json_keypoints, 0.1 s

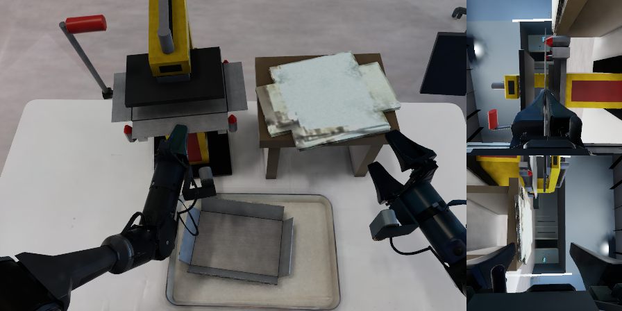R 339 -228 275, 89 46 -1, 1 -1 100, 99. L 404 136 232, 99 -14 2, 2 0 -100, 2. Camera -3 2 878, 49 4 -87, 3 -100 -3
{"right": {"points": [232.3, -282.9, 275.5, 338.2, -227.4, 215.4, 339.5, -228.2, 334.0]}, "left": {"points": [285.5, 151.9, 229.4, 404.6, 135.7, 220.9, 404.2, 135.6, 242.9]}}

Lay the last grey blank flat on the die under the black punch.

{"right": {"points": [232.3, -283.0, 275.6, 338.2, -227.4, 215.5, 339.5, -228.2, 334.1]}, "left": {"points": [285.5, 153.0, 223.9, 404.7, 136.9, 201.2, 404.0, 136.4, 249.7]}}
